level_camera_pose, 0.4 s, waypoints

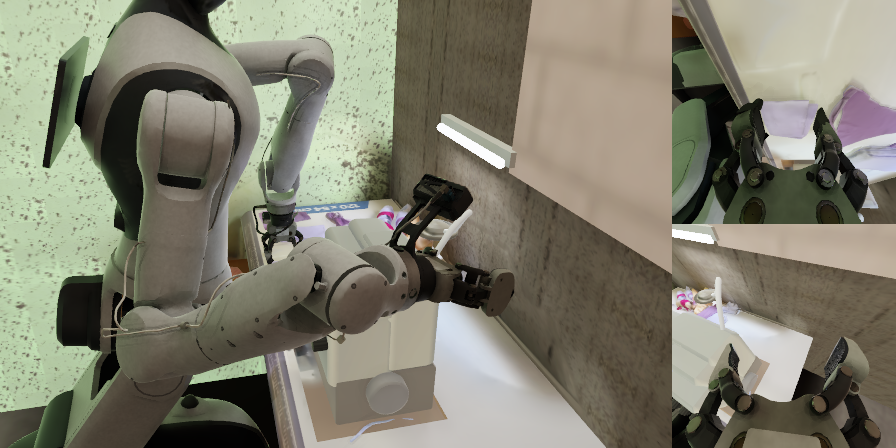R 187 360 644, 77 26 59, 61 -1 -79, 121. L -141 699 1311, 1 100 -3, 98 0 18, 66. Camera 713, 0 41 91, 100 0 0
R547590411577526559561499421121 L465675578501600497598500518066

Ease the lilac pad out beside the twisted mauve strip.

R548607413570545556568483429099 L465671578501600497598500519082
